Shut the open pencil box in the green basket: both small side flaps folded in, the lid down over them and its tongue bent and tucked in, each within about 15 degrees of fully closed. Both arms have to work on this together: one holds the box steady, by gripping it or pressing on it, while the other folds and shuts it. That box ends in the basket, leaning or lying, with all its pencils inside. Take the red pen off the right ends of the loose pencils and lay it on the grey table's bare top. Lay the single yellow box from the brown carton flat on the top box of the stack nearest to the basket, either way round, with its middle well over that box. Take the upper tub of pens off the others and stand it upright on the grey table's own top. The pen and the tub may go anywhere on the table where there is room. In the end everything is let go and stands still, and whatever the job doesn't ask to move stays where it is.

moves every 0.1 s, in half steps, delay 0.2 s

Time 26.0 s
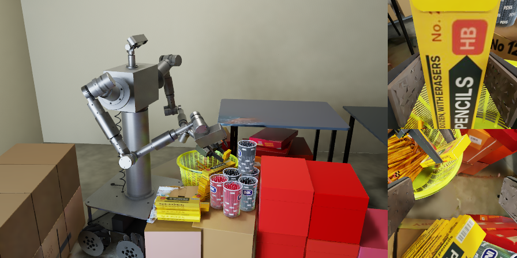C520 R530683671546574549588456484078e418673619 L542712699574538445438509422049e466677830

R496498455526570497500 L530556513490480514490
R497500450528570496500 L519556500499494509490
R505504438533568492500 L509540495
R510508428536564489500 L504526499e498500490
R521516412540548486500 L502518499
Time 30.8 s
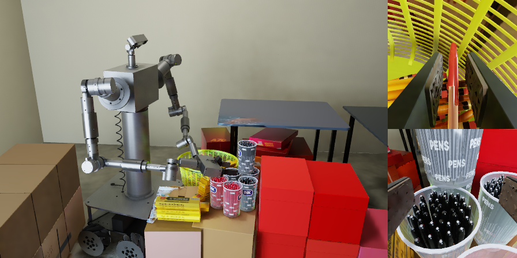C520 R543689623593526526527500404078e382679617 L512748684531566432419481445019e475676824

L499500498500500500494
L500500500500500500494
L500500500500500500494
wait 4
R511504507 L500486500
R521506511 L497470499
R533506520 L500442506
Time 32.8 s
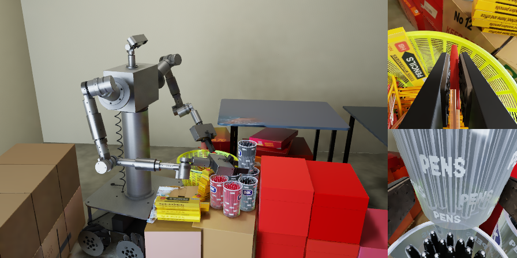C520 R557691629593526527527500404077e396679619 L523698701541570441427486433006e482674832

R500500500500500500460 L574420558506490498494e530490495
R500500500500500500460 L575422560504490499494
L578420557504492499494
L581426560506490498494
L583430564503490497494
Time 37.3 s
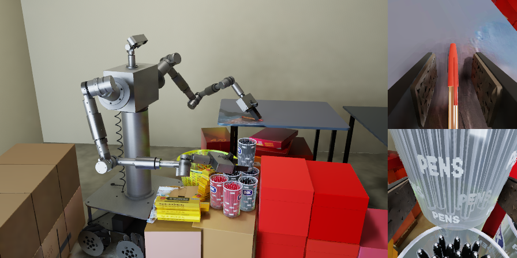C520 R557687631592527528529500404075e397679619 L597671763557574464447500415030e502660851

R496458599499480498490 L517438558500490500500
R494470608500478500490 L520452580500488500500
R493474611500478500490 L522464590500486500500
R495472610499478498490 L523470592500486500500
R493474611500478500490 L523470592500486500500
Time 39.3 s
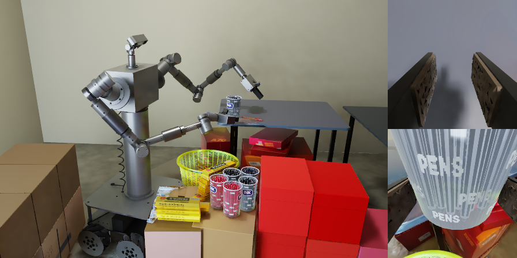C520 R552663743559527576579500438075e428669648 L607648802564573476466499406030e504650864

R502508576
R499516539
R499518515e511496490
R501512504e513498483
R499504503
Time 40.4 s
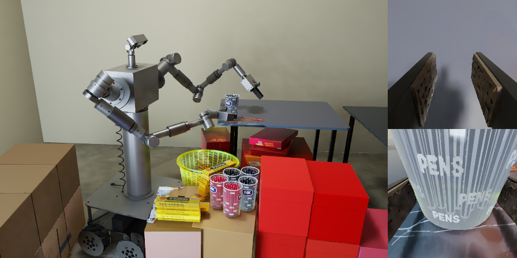C520 R552667764557527578581500441075e436663653 L607648802564573476466499406030e504650864

R500504500
R500506500e508500487
R500506500e509500484
R501508497
R500504500
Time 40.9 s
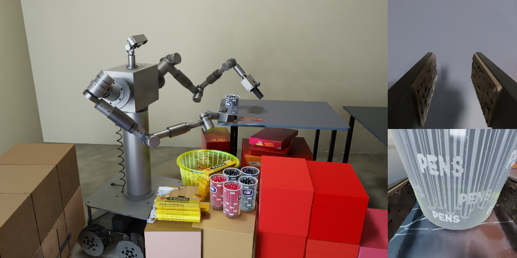C520 R553669764557527578581501441075e437663652 L607648802564573476466499406030e504650864

R500504500
R500508500
R500508500
R500506500
R500506500e507498489
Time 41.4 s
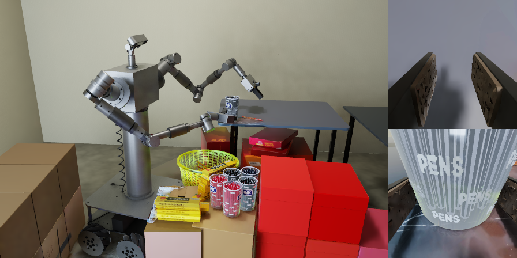C520 R553670764557527578581501441075e437663651 L607648802564573476466499406030e504650864

R500508500e509498488
R500510500
R500500500
R500500500
hold
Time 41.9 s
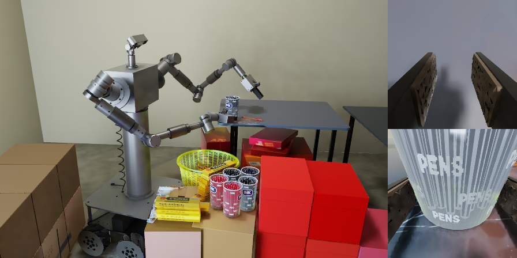C520 R553670764557525578581501441075e438663650 L607648802564573476466499406030e504650864

hold
R500502500500500500514
hold
hold
hold
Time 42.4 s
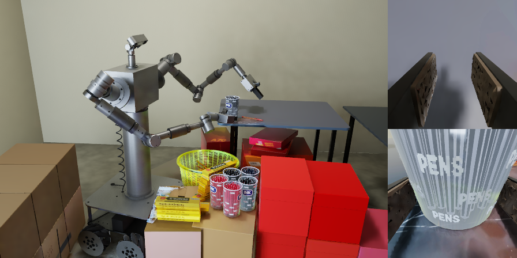C520 R553670764557526578581501441076e438663650 L607648802564573476466499406030e504650864

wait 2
R492498490
R484496480
R478492468
R472490457
R465484449
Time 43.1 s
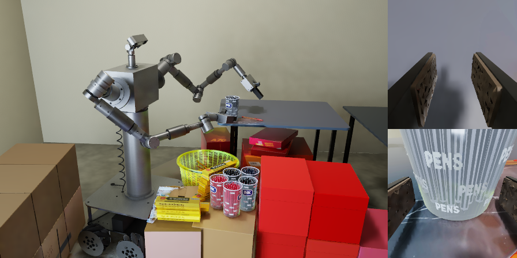C520 R551669761557526578581500441077e436665647 L607648802564573476466499406030e504650864

R463480445
R463472443
R460462442
R468472454
R477480466
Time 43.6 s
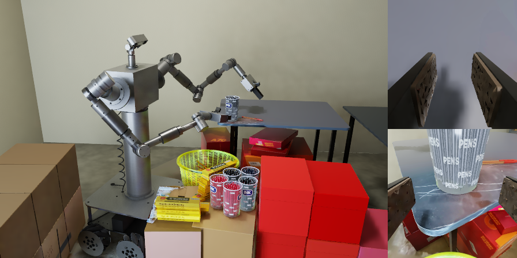C520 R540663748557526578581500441077e427671639 L607648802564573476466499406030e504650864

R489492483
R498500494
hold
hold
hold
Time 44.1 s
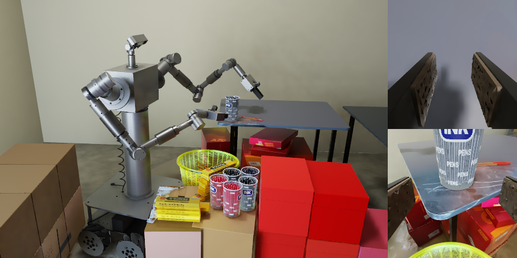C520 R536659743557526578581500441077e424673634 L607648802564573476466499406030e504650864

hold
hold
hold
hold
hold
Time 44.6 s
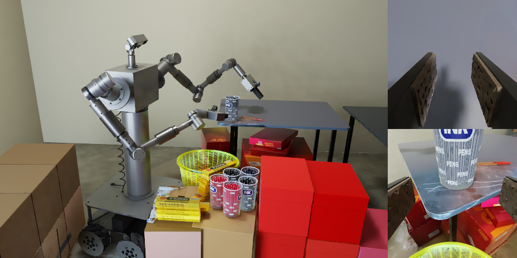C520 R536659743557526578581500441077e424673634 L607648802564573476466499406030e504650864

hold
hold
hold
hold
hold
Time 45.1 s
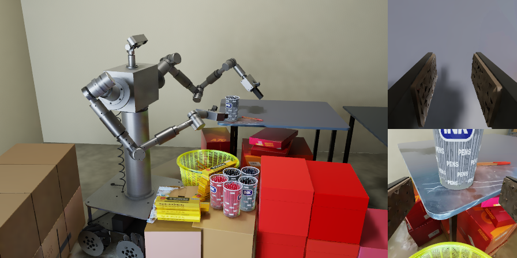C520 R536659743557526578581500441077e424673634 L607648802564573476466499406030e504650864

done
